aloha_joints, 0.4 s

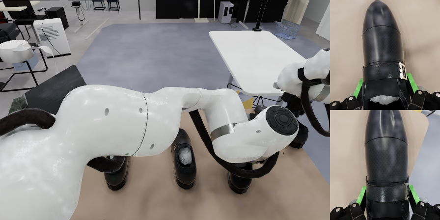R joints 15 17 -28 -118 19 139 -39, 605 -528 41, 13 4 -99, 28 -96 0, 75. L joints -48 45 -21 -75 43 127 -69, 418 -278 38, 39 -9 -92, -24 -97 0, 75. Camera -16 1 628, 78 -2 -63, -3 -100 0
[-0.836, 0.778, -0.368, -1.312, 0.758, 2.222, -1.206, 0.86, 0.258, 0.296, -0.489, -2.057, 0.326, 2.423, -0.684, 0.86]

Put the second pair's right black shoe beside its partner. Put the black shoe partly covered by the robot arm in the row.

[-0.835, 0.761, -0.373, -1.306, 0.749, 2.204, -1.192, 0.65, 0.263, 0.265, -0.496, -2.047, 0.298, 2.388, -0.662, 0.65]
